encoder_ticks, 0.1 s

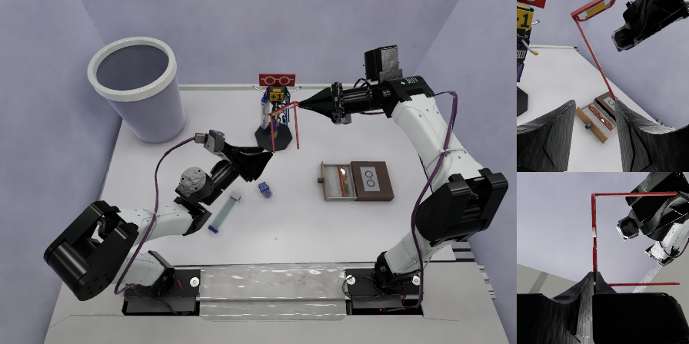R joints 11 97 96 -49 -66 104, 340 -66 361, 10 94 -33, -89 -7 -45, 3. L joints -39 80 23 70 7 -32, 288 27 249, 68 -69 24, -70 -52 49, 40. Camera -112 42 851, 49 0 -87, -1 -100 0
2168,3146,3139,1494,1303,3234,3,1604,2958,2315,2845,2123,1681,40

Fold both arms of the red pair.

2158,3160,3152,1440,1276,3214,0,1604,2961,2315,2843,2126,1679,40
